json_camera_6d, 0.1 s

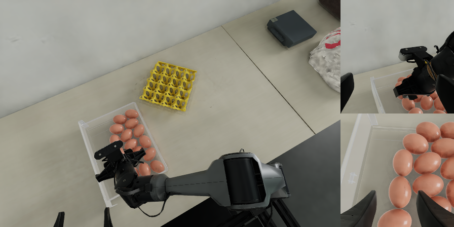R -182 149 646, -40 -16 90, 84 -46 29, 47. L -210 249 449, -8 -91 40, 99 -3 12, 99. Camera 755, -1 -39 -92
{"right": {"position": [-0.182, 0.149, 0.646], "rotation": [-0.367, -0.876, -0.314, 0.840, -0.457, 0.292], "gripper": 0.047}, "left": {"position": [-0.210, 0.249, 0.449], "rotation": [0.100, -0.405, -0.909, 0.992, -0.034, 0.124], "gripper": 0.099}}

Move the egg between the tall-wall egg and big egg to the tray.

{"right": {"position": [-0.185, 0.149, 0.652], "rotation": [-0.367, -0.874, -0.319, 0.839, -0.459, 0.293], "gripper": 0.048}, "left": {"position": [-0.210, 0.249, 0.449], "rotation": [0.099, -0.405, -0.909, 0.992, -0.034, 0.124], "gripper": 0.099}}
